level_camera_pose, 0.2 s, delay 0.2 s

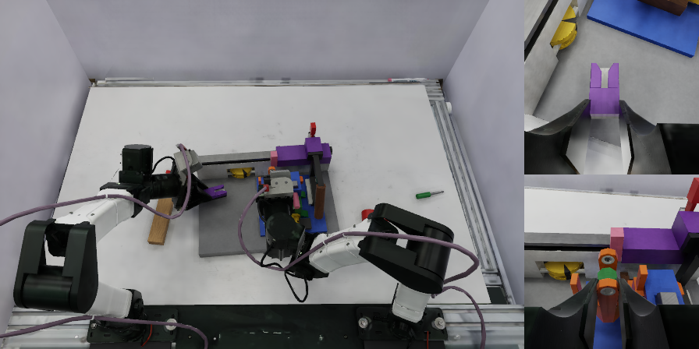R 22 807 469, -8 1 100, 100 -3 8, 20. L -144 855 466, 85 42 33, 40 -10 -91, 28. Camera 954, 0 86 52, 100 0 0
R506702367492501600600497508020 L464714367585542533540490409028

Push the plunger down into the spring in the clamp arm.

R506702367492501600600497508000 L476717367596526513515497401000
